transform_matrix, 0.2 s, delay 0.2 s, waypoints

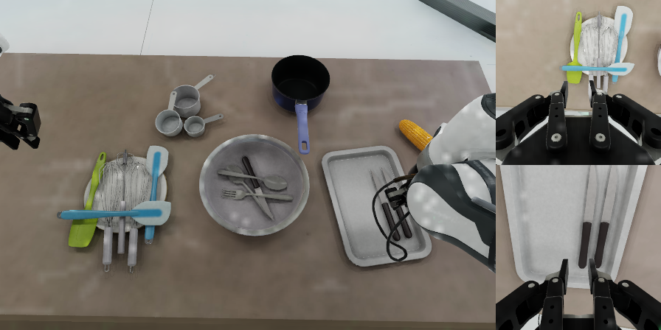R 394 -345 111, -2 -1 -100, 25 -97 0, 27. L 417 395 311, 0 0 -100, 7 -100 0, 33. Camera 143 -4 790, 45 1 -89, 3 -100 0
right matrix: 0.967 0.253 -0.015 0.394 0.253 -0.967 -0.006 -0.345 -0.016 0.002 -1.000 0.111; gripper: 0.027
left matrix: 0.998 0.070 -0.001 0.417 0.070 -0.998 -0.001 0.395 -0.001 0.001 -1.000 0.311; gripper: 0.033

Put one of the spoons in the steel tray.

right matrix: 0.802 0.596 -0.039 0.416 0.593 -0.802 -0.068 -0.231 -0.072 0.032 -0.997 0.144
left matrix: 0.998 0.069 -0.002 0.417 0.069 -0.998 -0.003 0.394 -0.002 0.003 -1.000 0.312
